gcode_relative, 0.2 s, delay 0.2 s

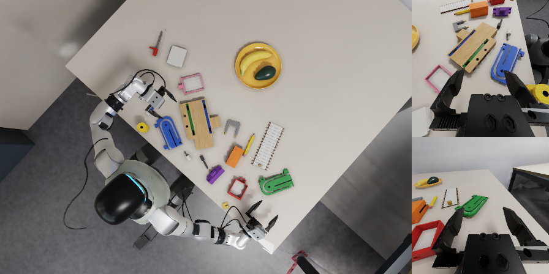R 272 -417 68, 100 3 -6, 2 -100 -4, 82. L 271 159 87, 11 -79 -61, -99 -5 -11, 82. Camera 266 -65 1327, 3 3 -100, 71 -70 0

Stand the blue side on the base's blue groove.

T2 G91 G1 X-12.5 Y-3.5 Z-9.8 A1.5 B1.4 C-6.4 S82.2
